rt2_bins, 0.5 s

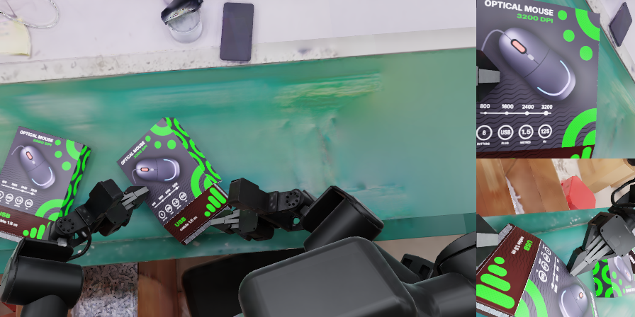R 206 80 113, 12 76 -64, 88 -38 -28, 0. L 320 230 73, 27 -66 -70, -92 -38 -1, 0. Camera 158 56 1080, 17 -5 -98, -29 -96 0

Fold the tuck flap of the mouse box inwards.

0 139 118 98 129 128 128 255 128 128 128 128 128 128 255
